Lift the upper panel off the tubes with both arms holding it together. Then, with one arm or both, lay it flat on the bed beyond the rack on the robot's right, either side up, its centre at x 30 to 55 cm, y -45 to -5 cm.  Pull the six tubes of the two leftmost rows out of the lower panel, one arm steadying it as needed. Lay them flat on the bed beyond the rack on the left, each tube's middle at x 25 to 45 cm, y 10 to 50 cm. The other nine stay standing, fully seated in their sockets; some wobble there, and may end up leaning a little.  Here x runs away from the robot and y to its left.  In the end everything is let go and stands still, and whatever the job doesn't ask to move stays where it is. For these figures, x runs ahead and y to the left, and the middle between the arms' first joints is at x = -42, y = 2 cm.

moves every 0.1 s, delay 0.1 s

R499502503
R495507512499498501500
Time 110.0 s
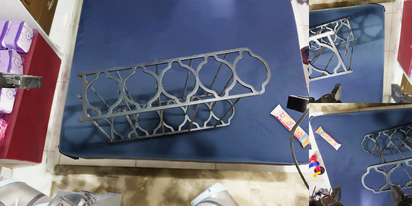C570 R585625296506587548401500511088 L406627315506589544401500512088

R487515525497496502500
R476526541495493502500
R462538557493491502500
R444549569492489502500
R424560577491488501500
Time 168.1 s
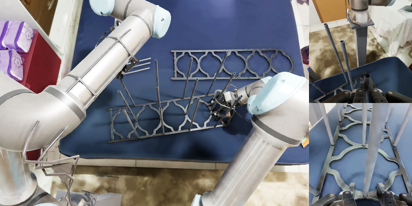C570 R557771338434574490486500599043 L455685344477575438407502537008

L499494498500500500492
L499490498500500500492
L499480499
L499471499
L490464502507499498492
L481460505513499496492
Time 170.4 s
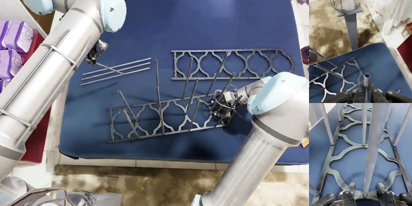C570 R557771338434574490486500599043 L435662348487593465407500537008

L507547541500506483492
L506561553501508479492
L503574563502510475492
L498585571505513471492
L492595577508514469492
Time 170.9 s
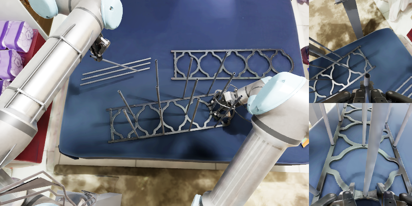C570 R557771338434574490486500599043 L437677360501594466411517543008

L485602581511516466492
L486581563510512474492
L480585562513513473492
L473589562516514473492
L464598564521516471492
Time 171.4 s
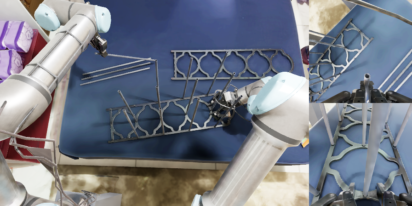C570 R557771338434574490486500599043 L433703382526593473427537558008

L454605563525518470492
L462582548521514477492
L457582542523514478492
L453582536526514479492
L447585532529515479492
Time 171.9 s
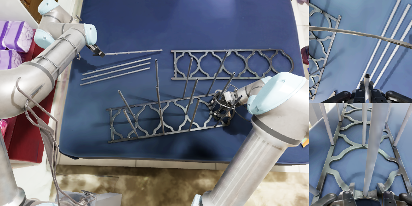C570 R557771338434574490486500599043 L422730399548587488449539576008

L442587527532515480492
L441583520533514482492
L444576512532513484492
L449567506530511487492
L456556501526509490492
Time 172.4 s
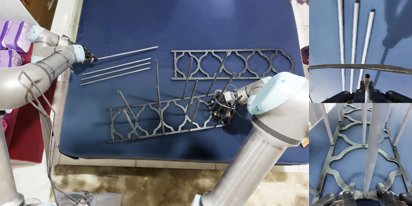C570 R557771338434574490486500599043 L405755407564577506468520592008

L465545498522507492492
L474533497516505495492
L484521497510503497492
L491513498506502498492
L496508498
